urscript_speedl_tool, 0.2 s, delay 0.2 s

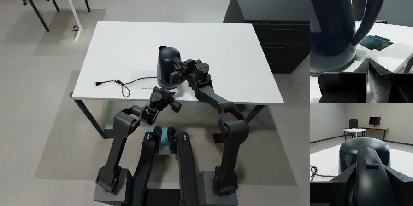R 117 698 680, -53 12 84, 85 -2 53, 32. L 105 852 602, 65 19 74, 75 2 -66, 0. Camera 900, 0 85 53, 100 1 0

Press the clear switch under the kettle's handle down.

speedl(in_tool([0.000, 0.000, 0.000, 0.00, 0.00, 0.00]), a=5) # right
rq_move(255) # right
speedl(in_tool([0.012, -0.009, 0.049, 0.02, 0.01, -0.01]), a=5) # left
rq_move(255) # left
